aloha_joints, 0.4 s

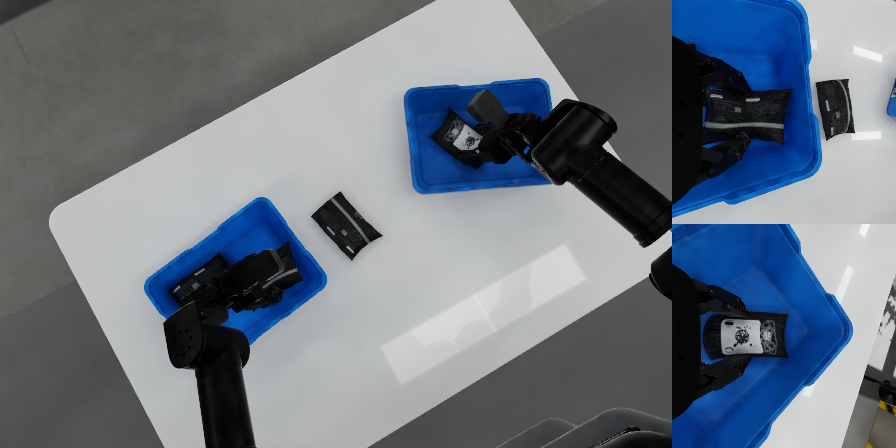R joints -34 -37 36 -68 -28 56 20, 537 -326 12, 37 17 -91, 42 -91 0, 63. L joints -36 31 -44 -55 -17 4 -65, 483 204 11, 1 -41 -91, -100 -3 0, 70. Camera 365 109 1167, 13 -7 -99, -48 -87 0
[-0.637, 0.549, -0.776, -0.961, -0.302, 0.078, -1.138, 0.70, -0.596, -0.643, 0.635, -1.183, -0.480, 0.981, 0.345, 0.63]

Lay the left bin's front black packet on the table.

[-0.585, 0.667, -0.713, -1.325, -0.284, 0.315, -1.264, 0.30, -0.597, -0.709, 0.588, -1.360, -0.539, 1.140, 0.319, 0.23]
